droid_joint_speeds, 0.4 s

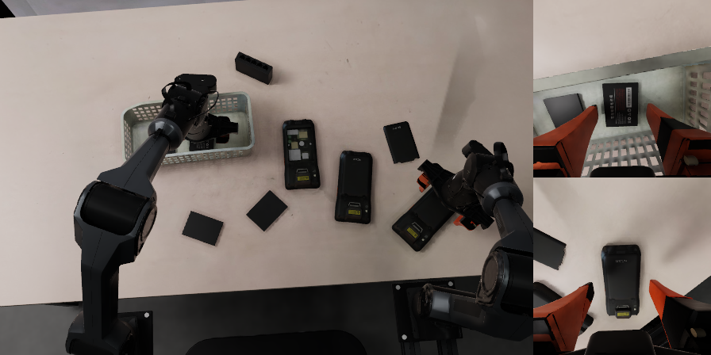R joints -16 88 -34 0 43 33, 200 -356 57, -1 1 -100, -79 -62 0, 85. L joints -27 126 -87 0 50 -15, 404 114 25, 13 -2 -99, -15 -99 0, 73. Camera 2 17 1105, 26 -3 -96, -10 -99 0

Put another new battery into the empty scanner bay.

[0.00, 0.00, 0.00, 0.00, 0.00, 0.00, 0.15, 0.00, 0.01, 0.02, 0.00, -0.03, 0.00, 0.26]
